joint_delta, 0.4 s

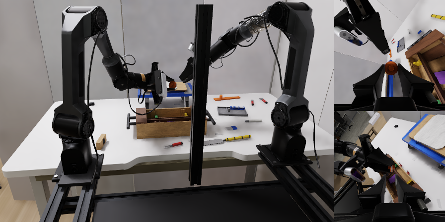R joints 20 96 -65 54 53 -56, 308 -44 204, 8 74 -67, 72 -50 -47, 22. L joints -26 104 -40 50 -53 37, 318 1 175, 41 -88 -26, -54 -1 -84, 32. Camera -617 126 475, 91 -10 -40, -11 -99 0

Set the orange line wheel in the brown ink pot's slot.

R521528496516470490500 L500500500500500500468
